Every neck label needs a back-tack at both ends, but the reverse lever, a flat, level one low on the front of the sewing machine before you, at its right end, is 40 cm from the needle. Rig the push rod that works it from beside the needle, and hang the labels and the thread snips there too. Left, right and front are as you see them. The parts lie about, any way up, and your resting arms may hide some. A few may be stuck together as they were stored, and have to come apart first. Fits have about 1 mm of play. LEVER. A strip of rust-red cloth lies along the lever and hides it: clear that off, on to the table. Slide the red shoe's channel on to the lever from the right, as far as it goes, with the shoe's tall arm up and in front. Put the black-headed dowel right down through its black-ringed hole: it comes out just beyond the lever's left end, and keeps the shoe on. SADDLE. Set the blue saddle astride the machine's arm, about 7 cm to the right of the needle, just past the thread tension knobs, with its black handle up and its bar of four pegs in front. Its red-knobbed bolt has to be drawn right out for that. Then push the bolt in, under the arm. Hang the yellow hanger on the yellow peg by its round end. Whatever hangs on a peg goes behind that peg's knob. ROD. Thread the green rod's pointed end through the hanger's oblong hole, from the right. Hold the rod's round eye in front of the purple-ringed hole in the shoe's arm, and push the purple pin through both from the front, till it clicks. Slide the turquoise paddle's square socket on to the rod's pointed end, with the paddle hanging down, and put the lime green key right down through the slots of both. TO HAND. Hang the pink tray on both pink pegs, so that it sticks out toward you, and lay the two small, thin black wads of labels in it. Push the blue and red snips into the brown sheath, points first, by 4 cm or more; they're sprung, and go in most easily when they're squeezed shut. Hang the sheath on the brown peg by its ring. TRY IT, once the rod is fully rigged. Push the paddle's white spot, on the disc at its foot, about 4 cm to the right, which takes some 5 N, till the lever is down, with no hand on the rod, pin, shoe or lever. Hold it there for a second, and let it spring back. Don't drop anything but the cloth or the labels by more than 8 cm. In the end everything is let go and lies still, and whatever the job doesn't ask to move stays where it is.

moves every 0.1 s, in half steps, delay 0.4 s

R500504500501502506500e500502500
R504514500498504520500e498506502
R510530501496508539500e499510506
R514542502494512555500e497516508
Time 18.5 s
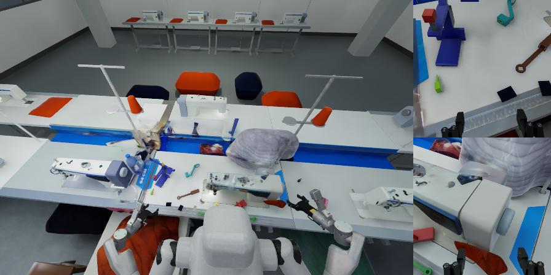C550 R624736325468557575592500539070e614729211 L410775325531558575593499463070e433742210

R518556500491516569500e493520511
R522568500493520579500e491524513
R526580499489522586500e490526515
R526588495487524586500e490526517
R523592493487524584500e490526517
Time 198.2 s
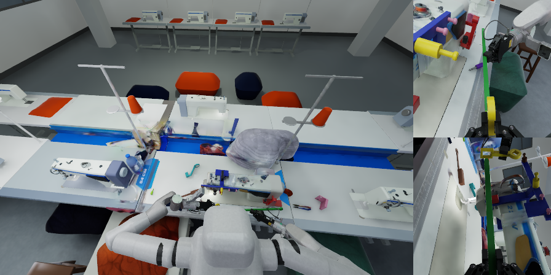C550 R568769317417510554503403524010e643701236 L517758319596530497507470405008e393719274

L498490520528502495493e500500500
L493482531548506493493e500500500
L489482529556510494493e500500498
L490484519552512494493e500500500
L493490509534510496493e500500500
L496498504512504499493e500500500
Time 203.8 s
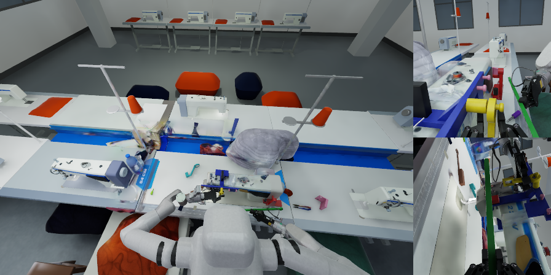C550 R568769317416511554503403524010e643701236 L526747337599493511511500401018e402734280

L480502498
L480498500
L482498500
L484500500
L486500500
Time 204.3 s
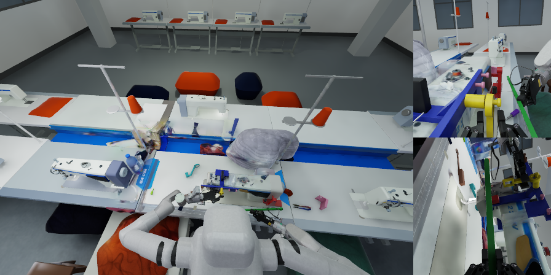C550 R568769317416511554503403524010e643701236 L524748337599493510510499401018e401733279

L488500501
L488500501
L488498501
L490498501
L490498501
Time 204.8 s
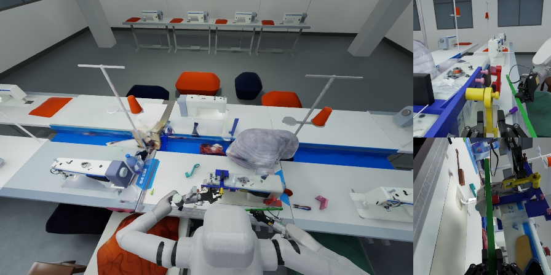C550 R568769317416511554503403525010e643701236 L521748336599493510510499401018e400731278

L490500501
L490500501
L490500501
L490498501
L490498501
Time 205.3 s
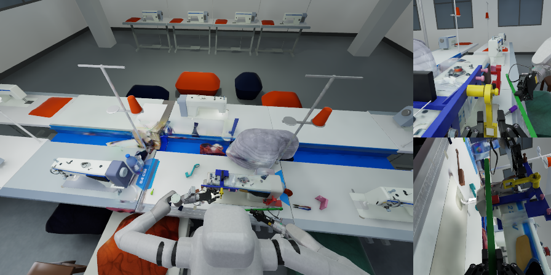C550 R568769317416511554503403525010e643701236 L518748336599493510510499401018e399729277

L490500501
L490500501
L492500501
L494498503
hold
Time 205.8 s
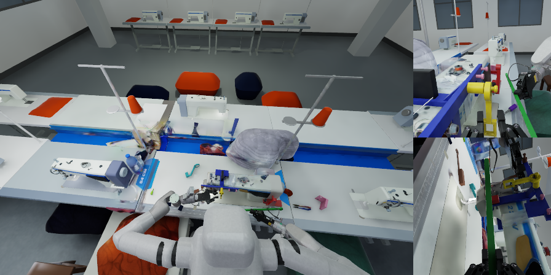C550 R568769317416511554503403525010e643701236 L516748336599493510510499401018e398728276

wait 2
R503494506506504499491e494506485
R513478523520512498491e479524456
R527456541532522497491e460542428
R536444550540528496491e445554417
R535448544536526496491e442556428
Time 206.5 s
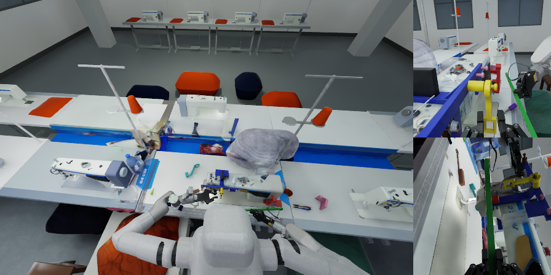C550 R568769317417511554503403524010e642702234 L515748336599493510510499401018e397727275

R526462531524520497491e455542453
R512478515512510499491e478518478
R505492506
R502496502
R500496502
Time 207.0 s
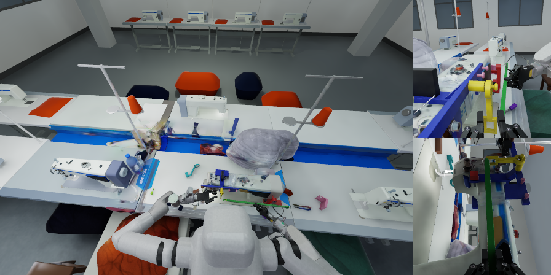C550 R575760326428497570500400497010e632712220 L515748336599493511511499401018e397727275

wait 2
L505506491489498495500e500500496
L513522470464490488500e496500486
L518550446434484481500e493498477
L518572428415480481500e493498473
L512580428418480489500e493496475
L508560443443488494500e496496482
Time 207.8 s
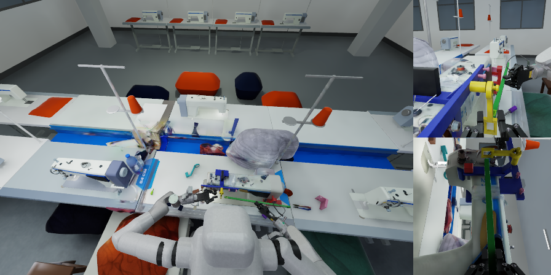C550 R575758327429496571500400495010e630713218 L516749335598490516515488402018e397727274

L503528470475496497500e499500492
L501506490
L502502496
hold
hold
